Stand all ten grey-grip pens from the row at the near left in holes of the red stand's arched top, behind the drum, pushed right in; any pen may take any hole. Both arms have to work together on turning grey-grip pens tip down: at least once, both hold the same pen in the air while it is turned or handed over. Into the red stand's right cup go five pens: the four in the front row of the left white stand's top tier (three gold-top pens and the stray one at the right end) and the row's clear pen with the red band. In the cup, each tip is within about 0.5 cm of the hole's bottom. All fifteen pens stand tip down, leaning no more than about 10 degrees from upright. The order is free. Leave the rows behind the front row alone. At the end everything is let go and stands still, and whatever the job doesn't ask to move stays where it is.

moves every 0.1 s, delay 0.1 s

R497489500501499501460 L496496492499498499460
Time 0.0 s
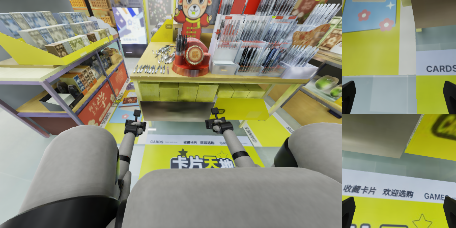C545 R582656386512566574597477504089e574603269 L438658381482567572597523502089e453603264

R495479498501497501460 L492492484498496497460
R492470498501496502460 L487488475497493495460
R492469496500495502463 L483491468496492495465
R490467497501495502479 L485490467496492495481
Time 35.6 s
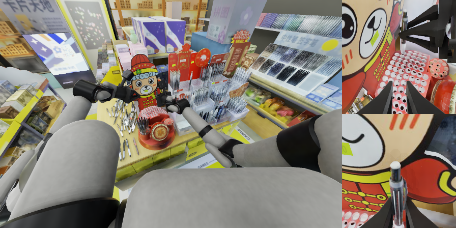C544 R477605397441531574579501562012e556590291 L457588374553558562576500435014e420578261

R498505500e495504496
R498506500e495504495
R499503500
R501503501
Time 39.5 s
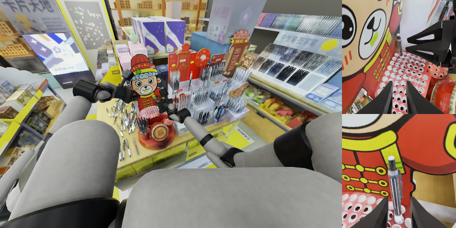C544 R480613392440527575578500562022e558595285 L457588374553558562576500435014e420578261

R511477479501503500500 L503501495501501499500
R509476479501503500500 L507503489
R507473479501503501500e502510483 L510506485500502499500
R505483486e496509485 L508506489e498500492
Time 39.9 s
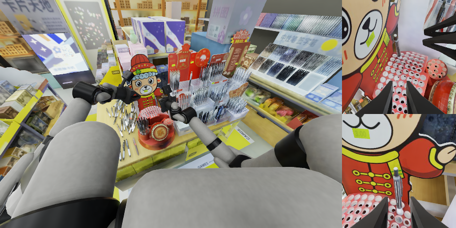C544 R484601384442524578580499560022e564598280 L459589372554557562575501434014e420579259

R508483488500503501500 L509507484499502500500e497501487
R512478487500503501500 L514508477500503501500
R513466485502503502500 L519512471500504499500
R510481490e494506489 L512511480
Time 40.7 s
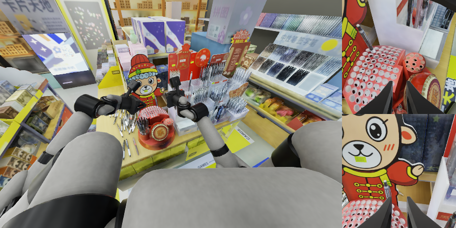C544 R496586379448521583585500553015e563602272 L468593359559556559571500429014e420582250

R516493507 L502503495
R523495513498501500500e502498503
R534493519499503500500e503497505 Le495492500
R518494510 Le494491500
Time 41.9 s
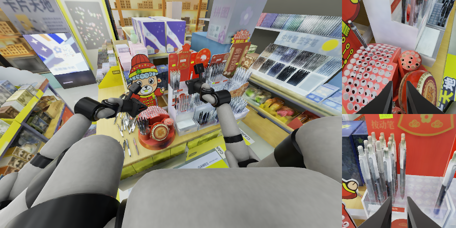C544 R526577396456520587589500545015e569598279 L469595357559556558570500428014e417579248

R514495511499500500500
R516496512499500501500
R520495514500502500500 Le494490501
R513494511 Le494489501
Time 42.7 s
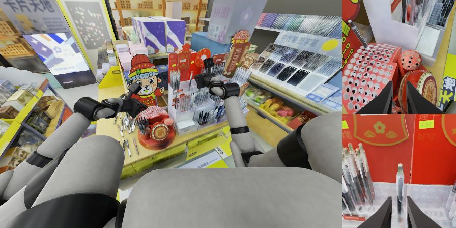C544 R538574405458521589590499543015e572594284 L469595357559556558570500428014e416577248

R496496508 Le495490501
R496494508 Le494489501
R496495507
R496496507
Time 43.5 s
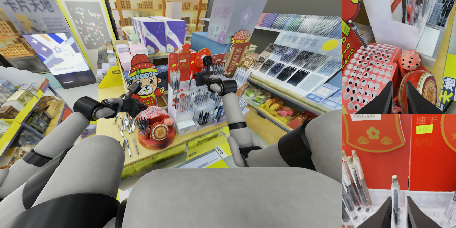C544 R537574409458521588591501542015e571592287 L469595357559556558570500429014e415575248

R497498500
R497498500
R499498500
R499498500
hold
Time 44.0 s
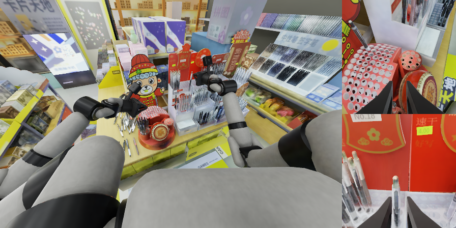C544 R537573409458520588590501543015e571591288 L469595357559556558570500429014e414574248

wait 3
R496498505500500500506
R493497509500500500506
R491496511
R492496512
R494499512
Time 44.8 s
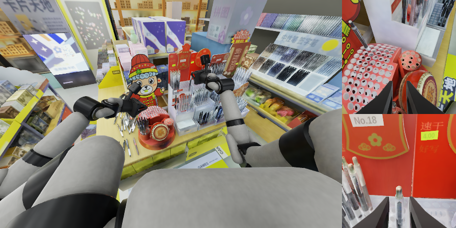C544 R534573413458520588590501543020e569590290 L469595357559556558570500429014e414574248

R494500511
R497499507
R499498503
R501498501500501499480
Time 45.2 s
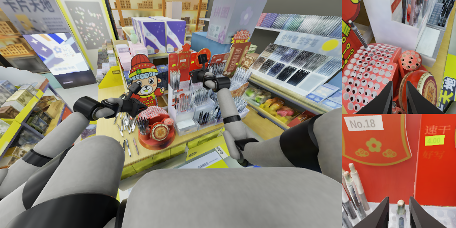C544 R532573416457520588590501543020e567588293 L469595357559556558570500429014e414574248

R501499500500501499480
R500500500500501499492
R501500500500501500492
R501500500500501500492
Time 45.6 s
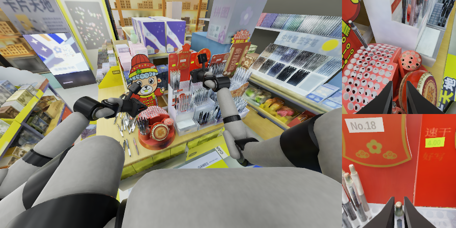C544 R532573416458520588590500543009e567587293 L469595357559556558570500429014e414574248

R501489500
R501478500
R501460500
R501444500
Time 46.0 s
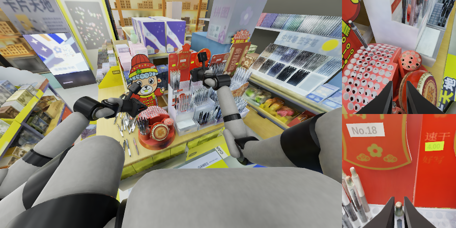C544 R532570416458522588590500543009e567586294 L469595357559556558570500429014e414574248

R502453486
R503471472
R504491466
R499507469497499500492
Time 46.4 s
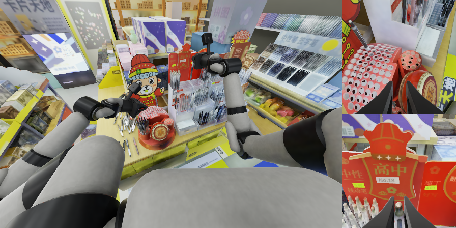C544 R531551409457518589590499544009e567584296 L469595357559556558570500429014e414574248

R489508469498497500492
R481505469499495500492
R486505481499496500492
R484507486499497500492
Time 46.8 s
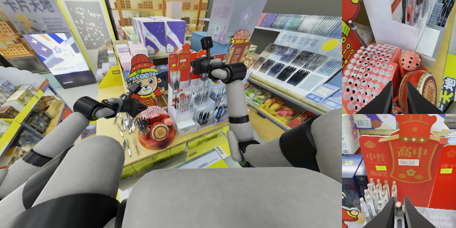C544 R527552397454519587588499547009e568589291 L469595357559556558570500429014e414574248

R476508485499495500492
R466509480499493500492
R480505487499496500492
R479505487499495500492
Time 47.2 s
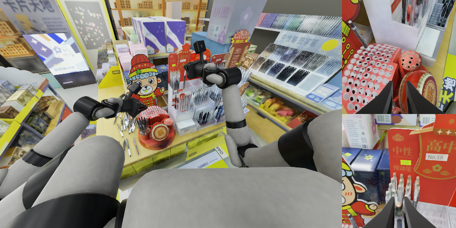C544 R517555391448520583585499553009e567591289 L469595357559556558570500429014e414574248

R475505485499494500492
R467507480499493500492
R479505487499496500492
R482511489500496500492e505502495
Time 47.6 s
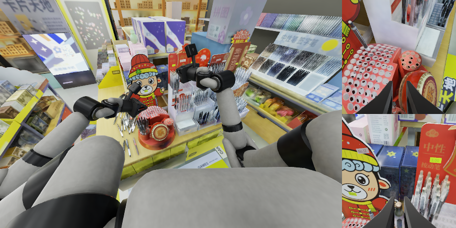C544 R507557385441521578580500560009e567593287 L469595357559556558570500429014e414574248

R479518488500496500492e507503492
R473525484499494500492
R485517491499497500492
R495521498
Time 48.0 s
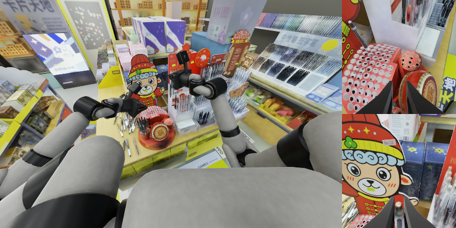C544 R498563380436520574576500565009e568594284 L469595357559556558570500429014e414574248

R498530500500500500492
R497541499
R499532499
R499528499
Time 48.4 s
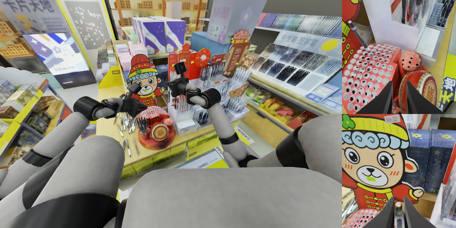C544 R497574380437520575576500565009e569597280 L469595357559556558570500429014e414574248

R499530500
R498537499
R500533498
R499528498
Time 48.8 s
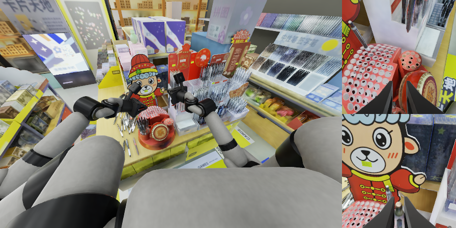C544 R497586380437520575576500564009e570599275 L469595357559556558570500429014e414574248

R498525499
R498525500
R499524499
R499518498
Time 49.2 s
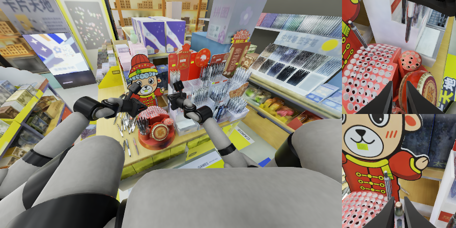C544 R497594381437520575576500564009e571601272 L469595357559556558570500429014e414574248

R499509498
R498508498
R498508499
R499511499
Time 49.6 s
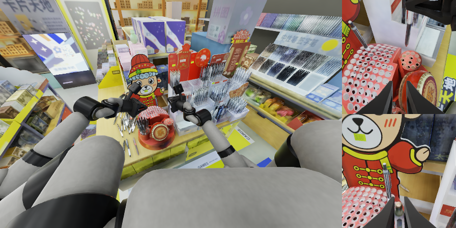C544 R497598381437520575577500564009e571601271 L469595357559556558570500429014e414574248

R499509499
R499508499
R499508499
R498507498
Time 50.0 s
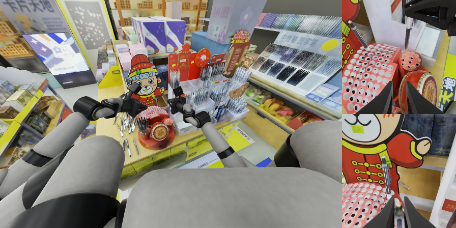C544 R497602381437520575576500564009e571602271 L469595357559556558570500429014e414574248

R498504498
R498501498
hold
hold
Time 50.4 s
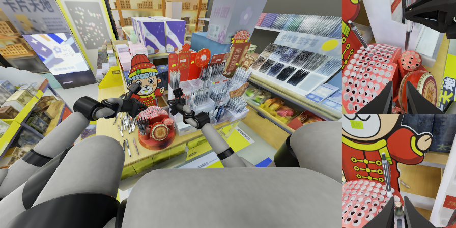C544 R496603381437520575576500565009e570602270 L469595357559556558570500429014e414574248

hold
hold
hold
R499503501
R499505501
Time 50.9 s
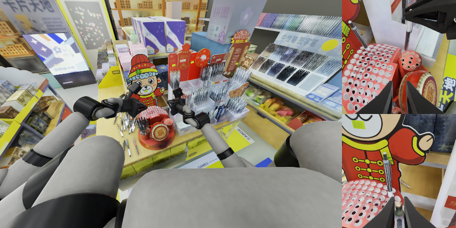C544 R496603381436520574576500565009e570602270 L469595357559556558570500429014e414574248

R499506501
R498504501
R498504502
R497503501
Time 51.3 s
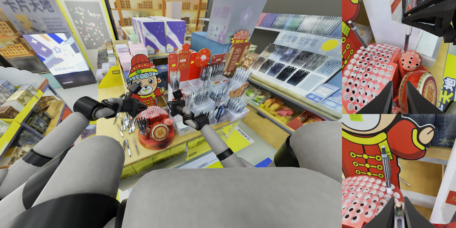C544 R496607381436521574576500565009e570602270 L469595357559556558570500429014e414574248

R498503501
R499504500
R499505500
R500505500
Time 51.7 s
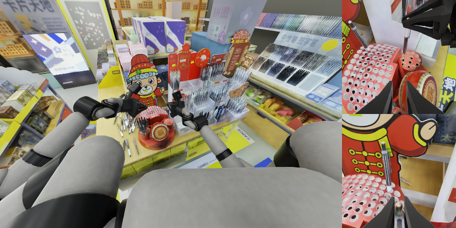C544 R496609381436520574576500565009e570602270 L469595357559556558570500429014e414574248

R499505500
R499506500
R499505500
R500504500
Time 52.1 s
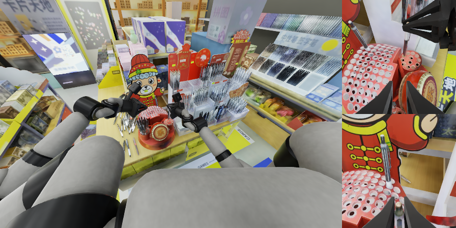C544 R496612381436521574576500565009e569603270 L469595357559556558570500429014e414574248

R500504501
R500504501
R500505501
R500505501
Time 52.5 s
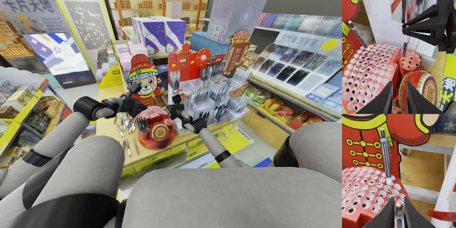C544 R496614381436520574576500565009e569603269 L469595357559556558570500429014e414574248

R500505500
R500504500
R500506500
R501506501
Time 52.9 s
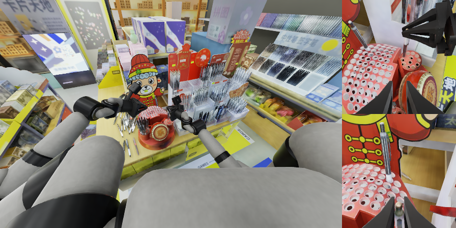C544 R495616381436520574576500565009e569603269 L469595357559556558570500429014e414574248

R501505501
R501505501
R501505500
R501506501
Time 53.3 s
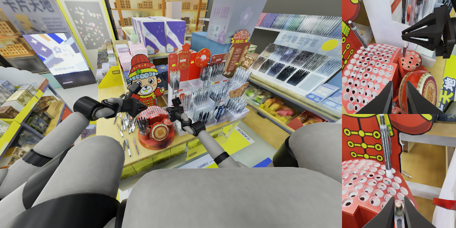C544 R495619381436520574576500565009e568603269 L469595357559556558570500429014e414574248

R501507501
R500506500
R501506500
R501509500
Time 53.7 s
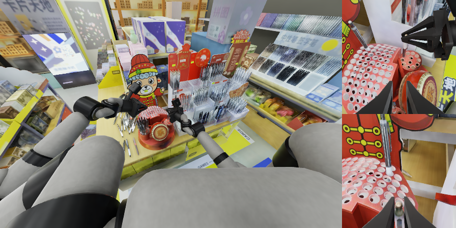C544 R495620381436519574576499565009e568603269 L469595357559556558570500429014e414574248

R501510500
R500500500500500500492
R500500500
hold
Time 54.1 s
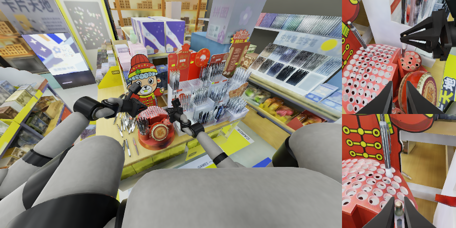C544 R494620382436518574576499565009e567603269 L469595357559556558570500429014e414574248

hold
R501501500500500500514
R502501500500500500511
R501501500499500500509
R501498501
R501497502
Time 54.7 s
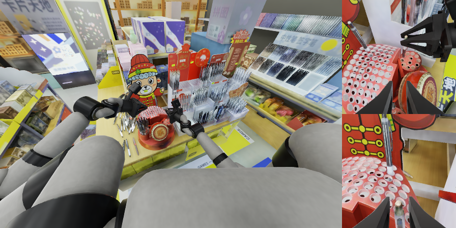C544 R494621381435518574575499566019e567604268 L469595357559556558570500429014e414574248

hold
R503489499
R504479497
R506460495501502500500
